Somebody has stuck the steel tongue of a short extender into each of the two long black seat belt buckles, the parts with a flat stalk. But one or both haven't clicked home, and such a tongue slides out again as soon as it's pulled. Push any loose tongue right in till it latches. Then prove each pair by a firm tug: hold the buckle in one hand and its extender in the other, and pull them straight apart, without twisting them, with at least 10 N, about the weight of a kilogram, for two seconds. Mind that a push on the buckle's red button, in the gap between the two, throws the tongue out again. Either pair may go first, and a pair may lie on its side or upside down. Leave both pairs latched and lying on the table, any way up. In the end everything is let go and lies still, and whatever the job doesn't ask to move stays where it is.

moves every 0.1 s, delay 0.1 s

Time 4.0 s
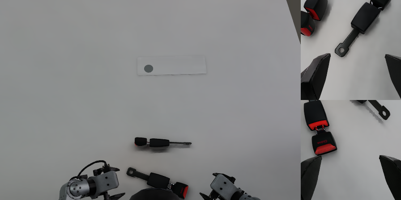C567 R543728271445570546563499578070e575694207 L475727272570568519525502403071e425697222

R488506499500494498500e508492508 L514508500500510503500e496493522
R491503499500496500500 L508507499499506502500e497493514
R491503498499496501500 L509507498498507501500
R490504499499495500500 L513505499499508501500
R489506498499494499500 L515506500500510502500
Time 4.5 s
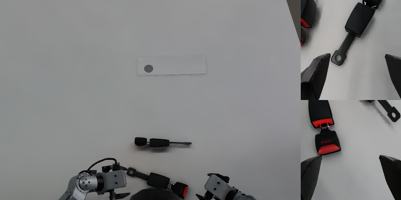C567 R539730271443571541557498582070e577692210 L480730273570570510512502401071e424696230

R489507498499494498500 L514509498499510503500
R493505498499496498500e506493507 L508507498499507503500
R493505498499496498500e506493508 L508507498499507502500
R490505497499495500500 L510507499499508502500
R488506498499495500500 L514507501500510502500
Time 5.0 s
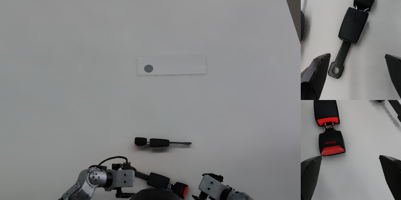C567 R536733270443574536551498586070e579691214 L486732273570572500499501400071e425698238

R489506498499494499500 L514508500500510503500
R493505498499496499500 L508507499500507503500
R494505497499496499500 L508507500500507503500
R493506498499496498500e505496511 L510506501500508502500
R491506499499495498500e505496514 L513505502501509502500
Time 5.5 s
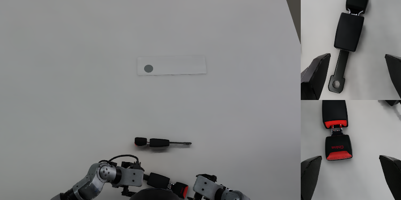C567 R532735269441574531545498589070e580692217 L491735273567573490485500401071e429701246

R490507497498495499500 L511506501501509503500
R492505496498496500500 L509505501501507502500
R494505496499497499500 L508505502501506502500
R494505498499497499500 L508503502501505501500
R494504499 L509502503502505501500
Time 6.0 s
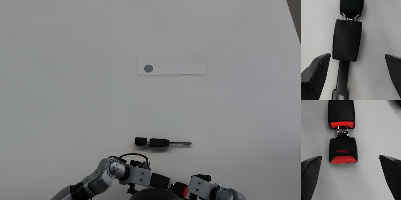C567 R529737268440576526540499592070e581692222 L496738272564575481474498403071e433704251

R494504499 L508502503502504501500
R495504499500498499500e502498507 L508502503502503501500
R495503500e502497508 L507501503502503501500
R495502498 L507501504502503501500
R493501498499498501500 L506500504502503500500
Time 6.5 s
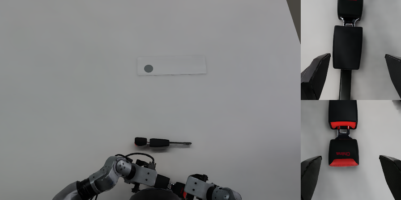C567 R527740268441577525537498593070e581692225 L499739272562575477469497405071e436705255

R495500499 L504499504
R496501498 L504499504
R496501498 L505498504
R496501499 L506498504
R496500500 L506498505
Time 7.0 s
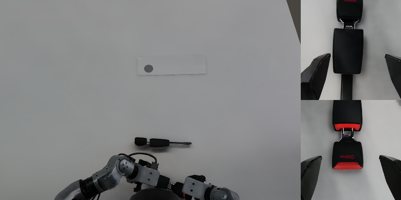C567 R525740268441577523536500593070e581693226 L501740272561575475467496406071e437706256

R496500500e502497505 L505499505
R496500501e502497505 L505499505
R495500499 L505498505
R495501499 L506498506
R495500499 L506498506
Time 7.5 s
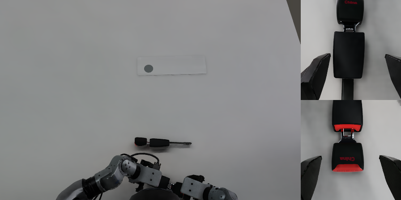C567 R524741268441577524536499593070e581693228 L502741272561575475466496406071e439707257

R496500499 L506499505
R496500500 L505499505
R496500500 L504498505
R497499500 L503497505
R498499500e502496503 L502496505
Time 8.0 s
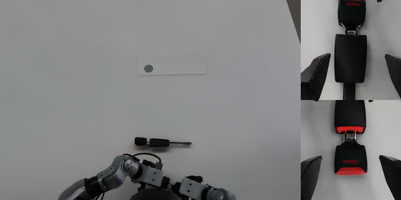C567 R523742267441577523536500593070e581694228 L504742272561575475467496406071e440707257

R498498501e502496503 L502496505
R497498500 L502496505503500500500
R497498500 L502497504
R498498500 L502498502
R499498500
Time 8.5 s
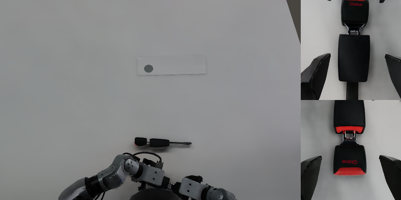C567 R523742268441577523536499593070e581693229 L504741273561576477467498406071e440707258

hold
hold
hold
hold
R499506500 L499506502
R499512500 L498511503500501500500
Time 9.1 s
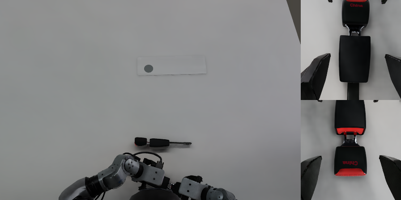C567 R523742267440577523535500593070e581693229 L505741274561576477466498406071e440707258

R500513501 L498512503
R501514501 L498513502
R500513501 L499514501
R500513501 L498514501
R501513501 L498513500
